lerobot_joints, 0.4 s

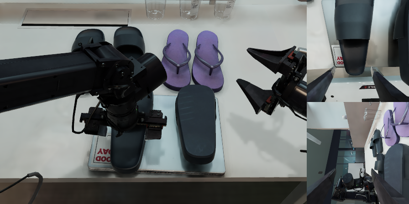R joints -5 64 23 41 -51 89, 317 -185 229, 67 74 -1, -1 0 -100, 86. L joints -50 97 76 -61 -9 -44, 238 66 99, 16 0 -99, -7 -100 -1, 87. Camera -119 12 674, 62 -1 -79, 0 -100 1
{"right_j1.pos": -4.7, "right_j2.pos": 63.8, "right_j3.pos": 23.0, "right_j4.pos": 41.4, "right_j5.pos": -51.0, "right_j6.pos": 88.7, "right_grip.pos": 98, "left_j1.pos": -50.0, "left_j2.pos": 97.4, "left_j3.pos": 75.8, "left_j4.pos": -60.7, "left_j5.pos": -8.7, "left_j6.pos": -43.9, "left_grip.pos": 99}

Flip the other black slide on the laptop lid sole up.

{"right_j1.pos": -4.7, "right_j2.pos": 63.8, "right_j3.pos": 23.0, "right_j4.pos": 41.4, "right_j5.pos": -51.0, "right_j6.pos": 88.7, "right_grip.pos": 100, "left_j1.pos": -48.9, "left_j2.pos": 98.0, "left_j3.pos": 74.4, "left_j4.pos": -59.2, "left_j5.pos": -7.1, "left_j6.pos": -42.5, "left_grip.pos": 100}
